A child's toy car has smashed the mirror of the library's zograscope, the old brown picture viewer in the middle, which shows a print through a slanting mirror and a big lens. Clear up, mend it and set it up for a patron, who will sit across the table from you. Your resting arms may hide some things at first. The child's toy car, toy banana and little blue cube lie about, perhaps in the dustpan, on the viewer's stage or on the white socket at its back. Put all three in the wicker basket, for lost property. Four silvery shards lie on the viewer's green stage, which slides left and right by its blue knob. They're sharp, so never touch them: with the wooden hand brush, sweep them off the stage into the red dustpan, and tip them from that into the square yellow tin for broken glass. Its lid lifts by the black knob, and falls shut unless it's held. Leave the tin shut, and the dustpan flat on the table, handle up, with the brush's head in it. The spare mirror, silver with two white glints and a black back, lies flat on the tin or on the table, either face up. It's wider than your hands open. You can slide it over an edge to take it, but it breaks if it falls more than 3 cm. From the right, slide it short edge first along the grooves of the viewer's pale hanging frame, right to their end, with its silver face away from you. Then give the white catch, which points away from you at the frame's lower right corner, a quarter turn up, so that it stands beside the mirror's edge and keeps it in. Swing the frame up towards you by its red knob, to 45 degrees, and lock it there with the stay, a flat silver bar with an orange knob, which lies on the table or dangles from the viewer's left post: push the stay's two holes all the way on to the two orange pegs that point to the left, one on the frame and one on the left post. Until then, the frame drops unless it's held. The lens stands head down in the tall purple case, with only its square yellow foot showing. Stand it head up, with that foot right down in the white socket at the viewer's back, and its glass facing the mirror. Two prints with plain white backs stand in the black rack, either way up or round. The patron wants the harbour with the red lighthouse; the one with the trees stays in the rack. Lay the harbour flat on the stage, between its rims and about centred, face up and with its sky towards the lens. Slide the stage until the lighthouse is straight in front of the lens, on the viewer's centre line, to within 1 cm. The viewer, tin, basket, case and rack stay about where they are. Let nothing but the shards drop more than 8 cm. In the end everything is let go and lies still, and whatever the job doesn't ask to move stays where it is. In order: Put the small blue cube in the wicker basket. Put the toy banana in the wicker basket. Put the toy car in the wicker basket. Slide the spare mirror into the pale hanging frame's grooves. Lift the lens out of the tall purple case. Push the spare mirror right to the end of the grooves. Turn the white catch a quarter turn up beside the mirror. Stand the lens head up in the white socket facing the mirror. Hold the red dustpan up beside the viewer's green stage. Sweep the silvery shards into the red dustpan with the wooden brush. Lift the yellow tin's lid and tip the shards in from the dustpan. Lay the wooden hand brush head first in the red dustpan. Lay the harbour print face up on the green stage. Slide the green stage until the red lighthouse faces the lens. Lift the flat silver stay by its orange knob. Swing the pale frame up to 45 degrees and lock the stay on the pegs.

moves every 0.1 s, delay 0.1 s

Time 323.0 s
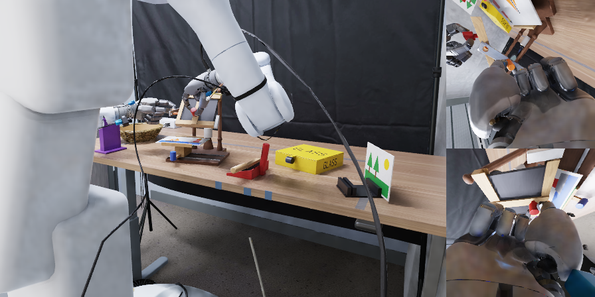C514 R473539547496585552554546429020e520523424 L449542577593523471531496595014e342485526

L503501499
L503501499
L504500498
L505500498
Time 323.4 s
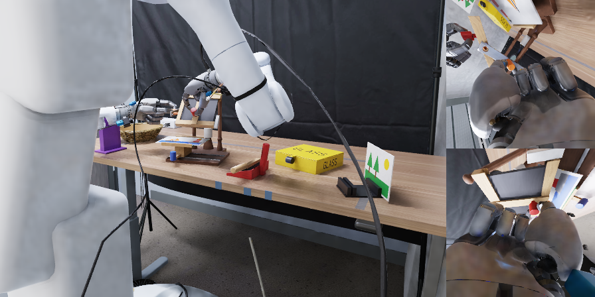C514 R473539547496585552554546429020e520523424 L449543577593523471530496595014e342486526

L505500498
L504500499
L504500499
L506500499
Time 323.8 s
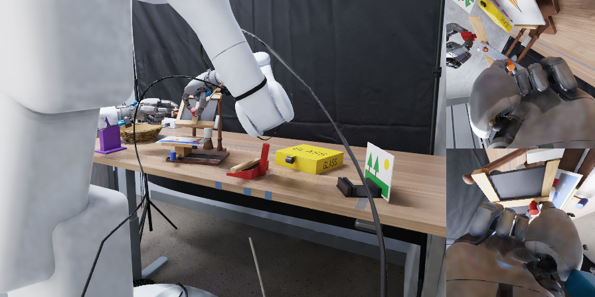C514 R473539547496585552554546429020e520523424 L451542577593522471530496595014e342486526

L508500498
L506501498
L506501498
L507500498
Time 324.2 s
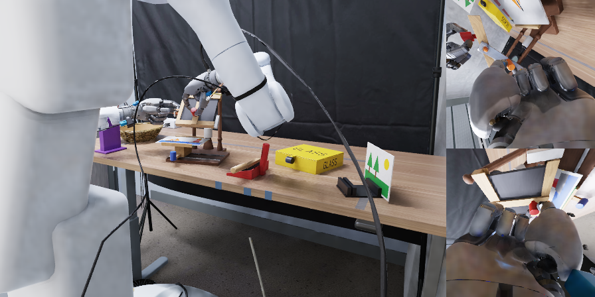C514 R473539547496585552554546429020e520522424 L453542576593522471530496595014e343486527

L506500499
L506501499
L507501498
L505500498
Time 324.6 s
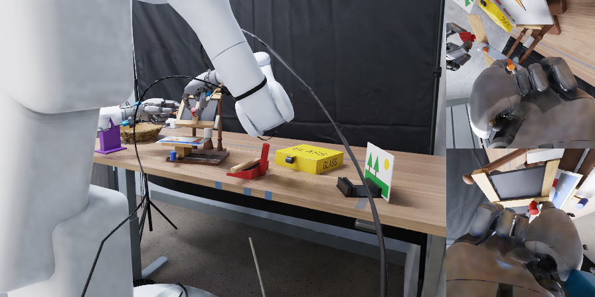C514 R473539547496585552554546429020e520522424 L455542576593522471530496595014e343487527

L503500499
L502501499
L502501499
L502500499
L502500499
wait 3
L502501498500499500490
L503501498500498500490
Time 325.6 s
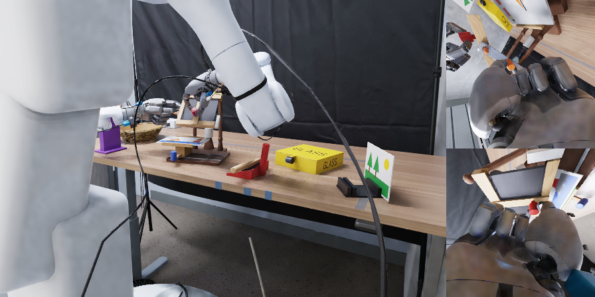C514 R474539547496585552554546429020e520522424 L456542576593522472530495595014e343487527

L502500498
L501500498
L501501498
L501501498
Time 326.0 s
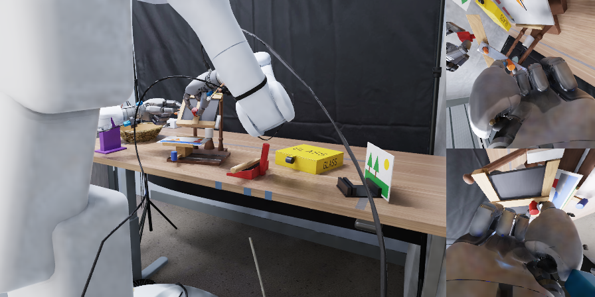C514 R474539547497585552554546429020e520522423 L456542576594523474528495596014e343487527

L501501498
L501500498
L501500498
L501500498
R499500500500500500529 L501500498500500500536
R499500500500500500529 L501500498500500500536
R499500500500500500519 L501500499500500500524
R499496501 L498501502
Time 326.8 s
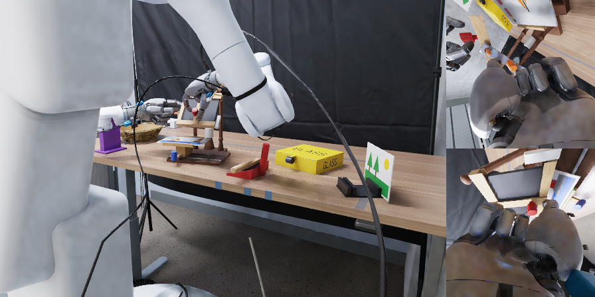C514 R474540547497586551554545429041e520522423 L457542575594522473529495596042e343487527

R500496501 L499501502
R500497501 L499501502
R500497501 L499500502
R500492498 L493498504
R500487494 L487497506
R502483490 L481495507
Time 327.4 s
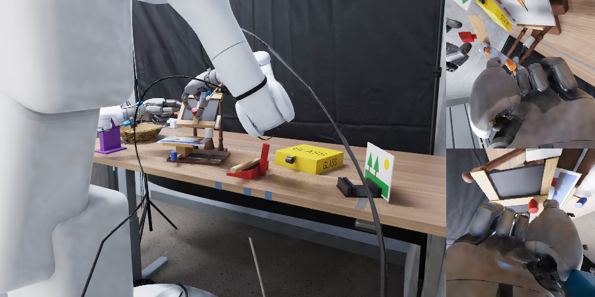C514 R473538546496585552554545429043e521522423 L456542575594522474528495596043e343486527

R502483489 L480494507
R502487492 L484495505
R502490494 L487496504
R502492494 L489497502
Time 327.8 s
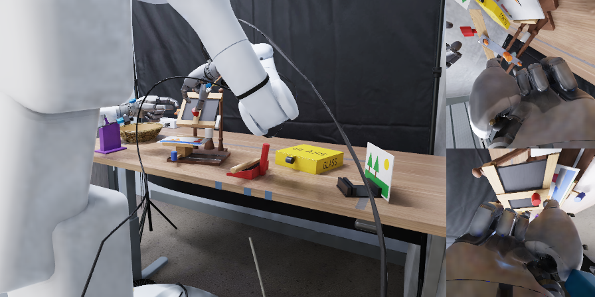C514 R474532543496585552554545429043e522521421 L449540578594522474528495596043e340484526

R502492495 L490497502
R502494495 L491498502
R501494496 L492498501
R501494496 L492498501
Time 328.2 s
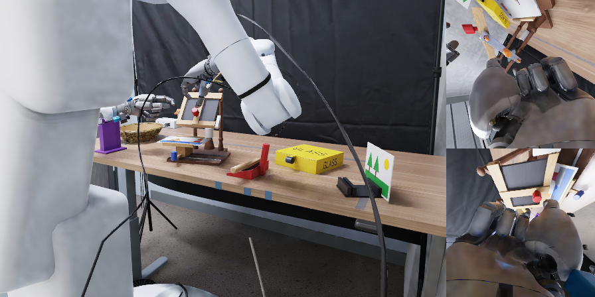C514 R474529541497585552554545429043e523521421 L445538579594522474528495596043e339482525

R501494496 L492498501
R502496497 L494499501
R501498498 L497500501
R501500499
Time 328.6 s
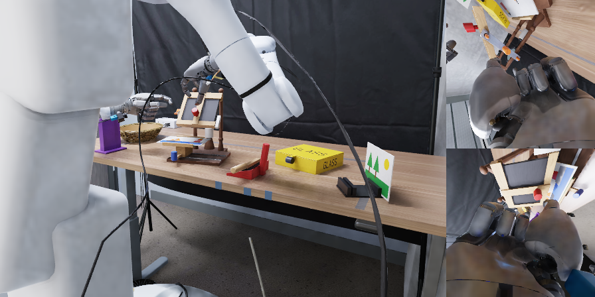C514 R474527540497585552554545429043e524520420 L443538580594522474528495596043e338481525

hold
hold
hold
hold
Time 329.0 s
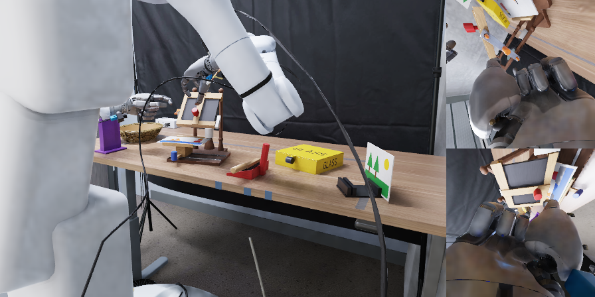C514 R474527540497585552554545429043e524520420 L443538579594523474528495596043e338481525

hold
hold
hold
hold
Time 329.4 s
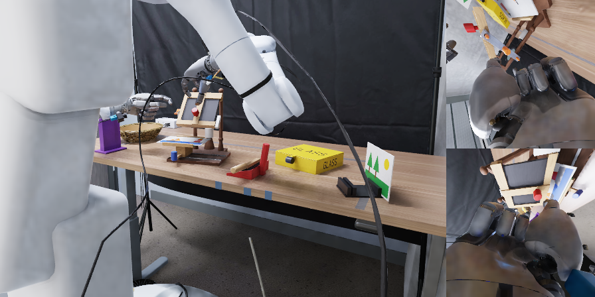C514 R474527540497585552554545429043e524520420 L443538579594523474528495596043e338481525

hold
hold
hold
hold
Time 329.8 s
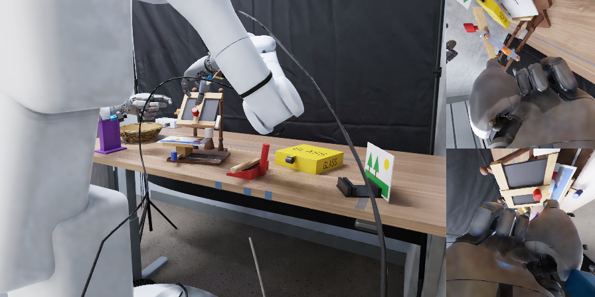C514 R474527539497585552554545429043e524520420 L443538579594523474528495596043e338481525

done
